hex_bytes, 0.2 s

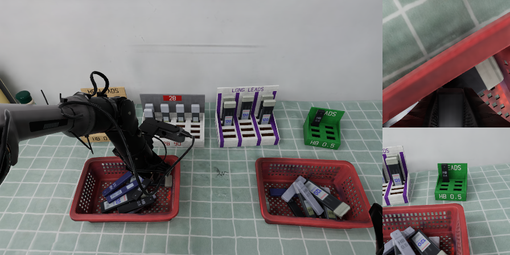R 327 376 166, 4 25 97, 100 5 -6, 100. L -104 519 333, 16 99 5, 87 -12 -49, 17. Camera 553, -1 73 68, 100 2 0

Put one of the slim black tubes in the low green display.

80080080080080080000081A80F6F680B7EA7F6FFF
